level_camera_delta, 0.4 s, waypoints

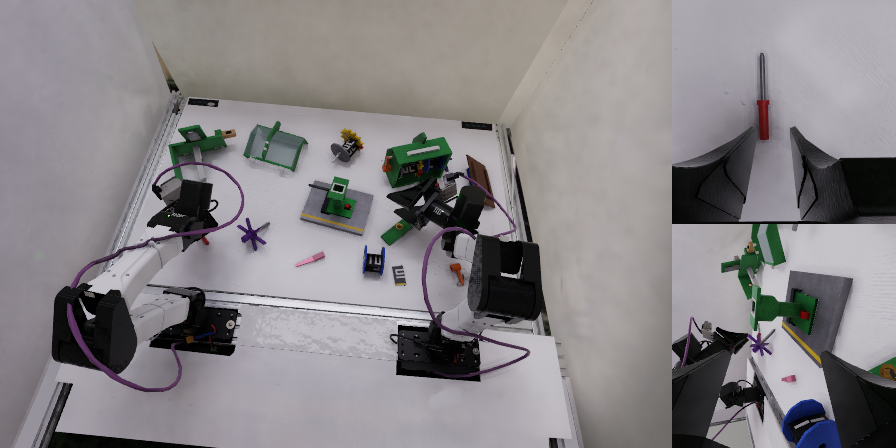R 178 800 488, -68 23 69, 36 93 4, 88. L -353 850 437, -39 74 55, 77 -7 64, 34. Camera 922, 2 88 47, 100 -2 0

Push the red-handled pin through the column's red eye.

R500500500500500500500 L496511489492500503500
